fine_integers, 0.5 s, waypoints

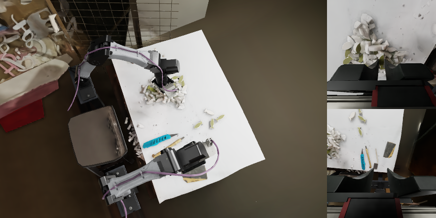R 316 -310 273, 48 2 -88, 2 -100 -1, 43. L 376 84 57, 4 -48 -87, -99 -16 5, 17. Camera 175 -382 1405, 12 26 -96, 92 -40 0
31553,-30980,27323,-30295,-328,-7673,4327,37562,8432,5668,20975,-17580,4919,1719

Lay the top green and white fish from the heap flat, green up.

31543,-30979,27339,-30293,-327,-7680,4444,37451,5063,9389,22752,-16376,4778,364
